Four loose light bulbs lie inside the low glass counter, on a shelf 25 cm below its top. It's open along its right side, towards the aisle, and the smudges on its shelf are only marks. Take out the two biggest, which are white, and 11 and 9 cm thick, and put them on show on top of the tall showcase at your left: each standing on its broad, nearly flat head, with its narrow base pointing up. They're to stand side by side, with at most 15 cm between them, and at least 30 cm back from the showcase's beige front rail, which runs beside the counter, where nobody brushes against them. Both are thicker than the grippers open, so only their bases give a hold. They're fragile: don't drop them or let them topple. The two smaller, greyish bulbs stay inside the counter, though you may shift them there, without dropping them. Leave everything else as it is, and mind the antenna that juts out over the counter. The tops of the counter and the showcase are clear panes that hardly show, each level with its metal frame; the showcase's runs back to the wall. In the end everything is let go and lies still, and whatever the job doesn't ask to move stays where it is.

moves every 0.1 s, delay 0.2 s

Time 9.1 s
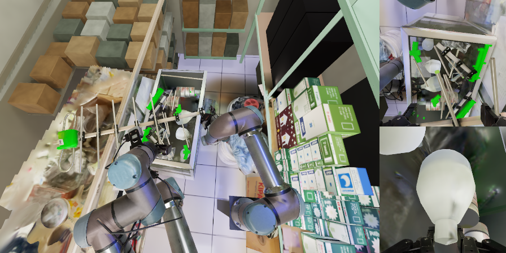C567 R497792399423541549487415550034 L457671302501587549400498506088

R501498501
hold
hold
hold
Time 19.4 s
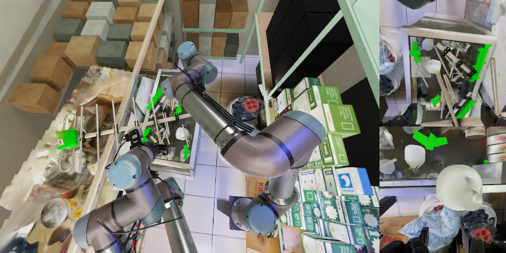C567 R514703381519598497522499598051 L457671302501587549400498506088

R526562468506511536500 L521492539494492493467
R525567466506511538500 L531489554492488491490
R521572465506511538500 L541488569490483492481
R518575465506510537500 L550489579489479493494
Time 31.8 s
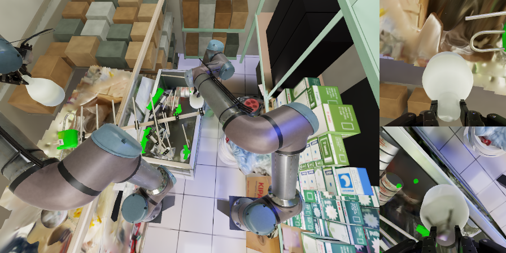C567 R502716392470592476562499421028 L326630354465593507501508400033

L441536472497496496490
L458541480498497497490
L474533488
L486525493
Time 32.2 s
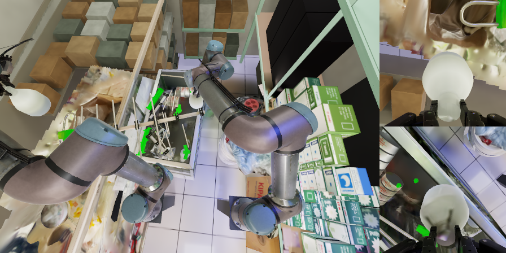C567 R502717392470592475562499422028 L309636346467594503506505400033

L493516497
L496509498
L498506499
L499504500
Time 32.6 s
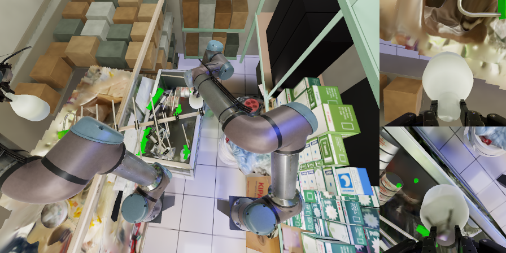C567 R502717392470592475562499422028 L305641344467595502507505400033

hold
hold
hold
hold
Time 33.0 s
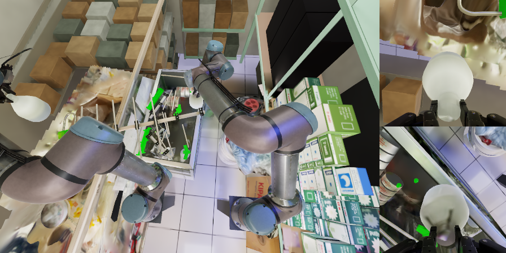C567 R502717392470592475562499422028 L305643344468595502507504400033

hold
L501498500
L501498500
L500498500
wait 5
R500501500 L500501500
R500502500 L500502500
R500503500 L500503500
R500504500 L500504500
R500505501 L500505500
R500505500 L500504500
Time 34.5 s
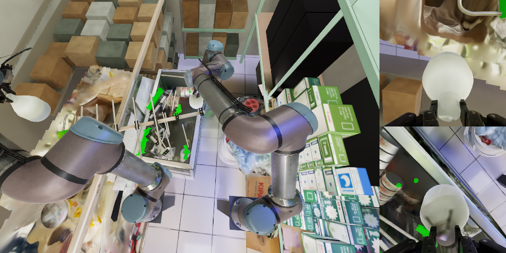C567 R502717391470592475562499422028 L305643344468595502507504400033

R500506500 L501504500
R500507500 L501504500
R500507500 L501504499
R500507500 L501504500
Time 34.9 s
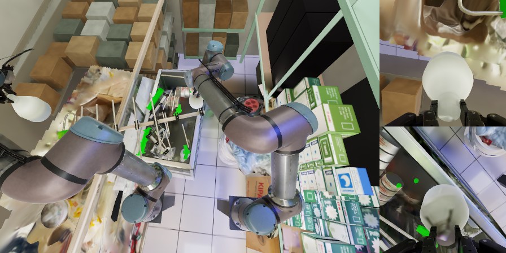C567 R502717392470592476562500422028 L305644344468595502507504400033

R500506500 L500504500
R500506500 L500504500
R500507500 L500504500
R500506500 L500504500
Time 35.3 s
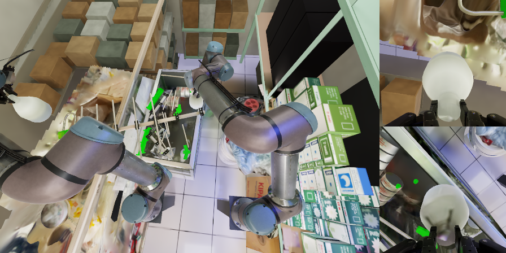C567 R502718392470592476562500422028 L305644344468595502507504400033

R500507500 L500504500
R500500500 L500500500
L500500500
R500499500
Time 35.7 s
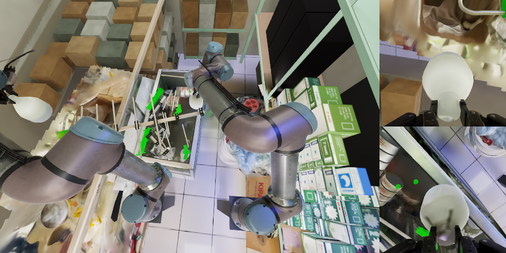C567 R502718392470592476562500422028 L305645344468595502507504400033

R500498500
hold
hold
hold
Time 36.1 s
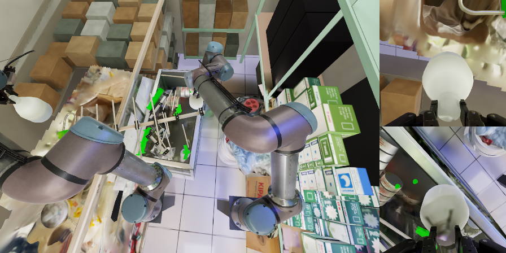C567 R502718391470592475562499422028 L305645344468595502507504400033

hold
L500501500
L500502500
L500503500
L500504500
L500505500
L500505500
L500505500
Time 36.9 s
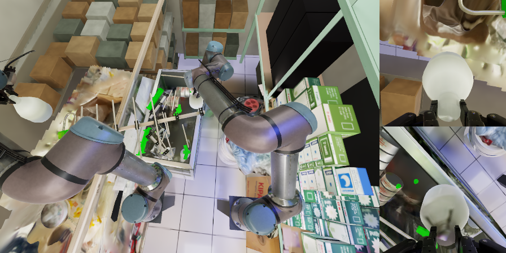C567 R502718392470592475562499422028 L305646344468595502507504400033

L500504500
L500504500
L500500500
hold
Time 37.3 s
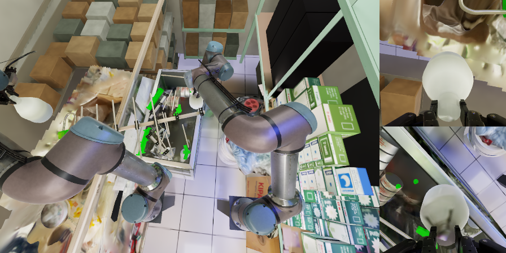C567 R502718392470592475562499422028 L305646344467595502507505400033

L500499500
L500498500
hold
hold
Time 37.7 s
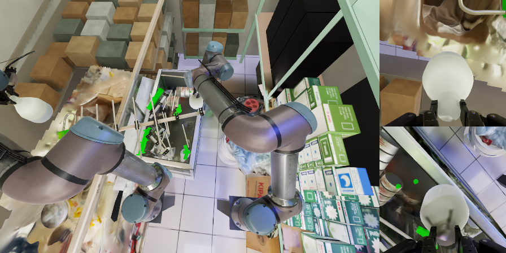C567 R502718392470592475562499422028 L305646344468595502507504400033

hold
hold
hold
R500501500 L500502500
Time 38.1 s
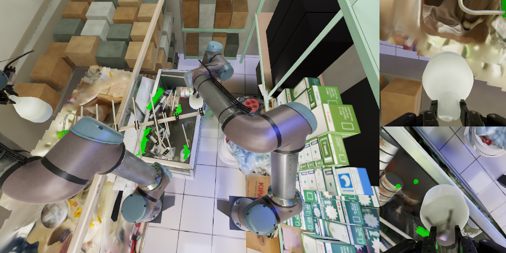C567 R502718392470592475562499422028 L305645344468595502507504400033

R500502500 L500503500
R500502500501500500531 L500503500500500500527
R500501500500500500531 L500502500500500500527
R500501500500500500531 L500502500500500500527
R500500499500500500531 L500501500500500500527
R500500499500500500531 L500501500500500500522
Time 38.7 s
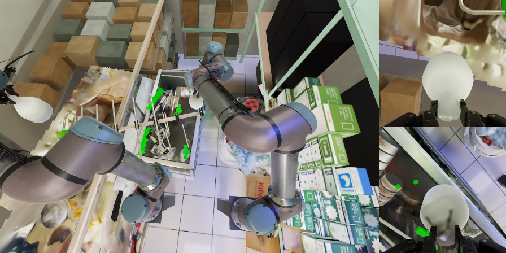C567 R502718392470592476562499422028 L305646345468595502507504400038

R500500499500500500515 L500501500500500500507
hold
hold
hold
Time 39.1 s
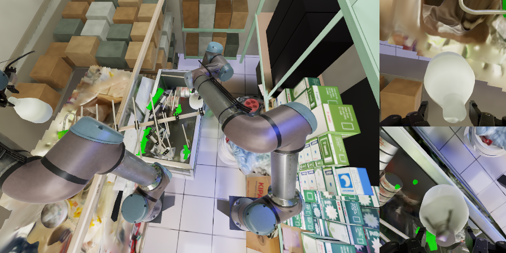C567 R502719391470592476562499422059 L305646345468595502507504400060

hold
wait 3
R501488502500500500527 L501487499500500500492
R502476504500500500527 L503474499500500500492
R508456505500500500527 L509457500500500501492
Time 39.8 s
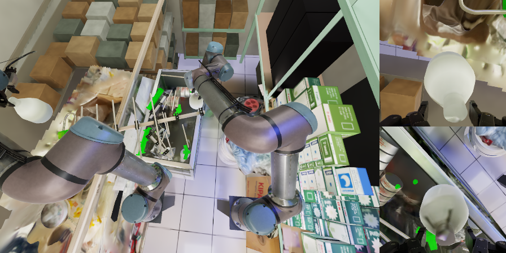C567 R502718391470592476562499422059 L305646345468595502507504400060

R513440506500501500527 L516444501
R532431501500503500520 L531442504499501501500
R547426497500506500500 L545443507499502501500
R568440488500509500500 L562454511498503501500
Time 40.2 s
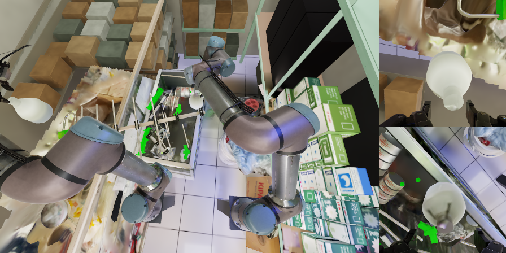C567 R504708393470592476562499421086 L307636345467594502507504400052

R583454481500512499500 L576463514497504501500
R592474474500514499500 L589478518497505500500
R597491469500515499500 L598490520496506500500
R597503467500516500500 L604502521496507499500
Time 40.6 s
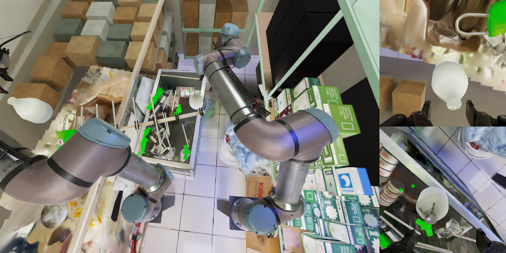C567 R520693390468592478555499417086 L322625348467594501504503400052

R596511466500516500500 L606511522496507499500
R593515466500516501500 L607517522497508498500
R589517467500516501500 L608522522497508498500
R576516471500514501500 L608525522497508498500
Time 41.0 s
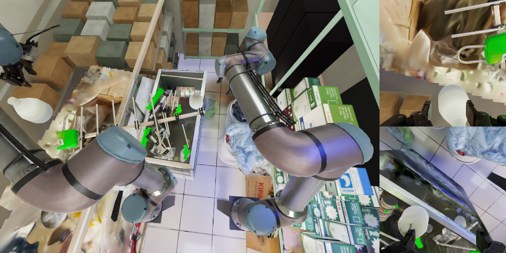C567 R544694382466593483544499410086 L347626354468595500498500400052

R565515475500512501500 L608527521497508499500
R544511482500508501500 L607529521497509499500
R528507489500505500500 L607531521498509499500
R515504494 L606532521498509499500
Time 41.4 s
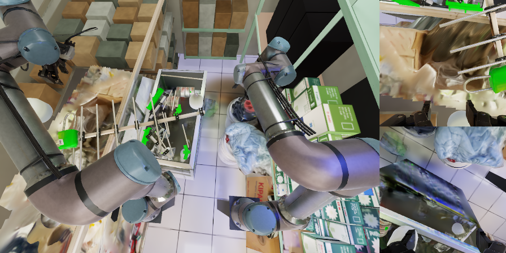C567 R561698376464592487534500406086 L373632359469595500491497400052

R508502497 L606533521499509499500
R504501498 L606533521499509499500
R503501499 L606534520499509499500
L606534520499509500500
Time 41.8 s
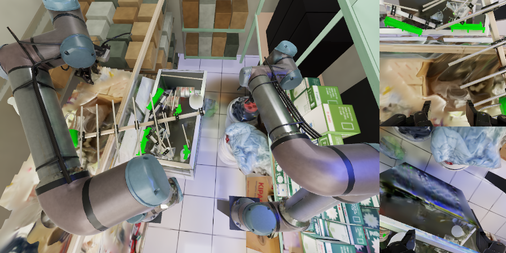C567 R565699374464592487532500405086 L399640365470595501484496401052

L606536520499509500500
L605537520499509500500
L605537520500509500500
L605538520500509500500
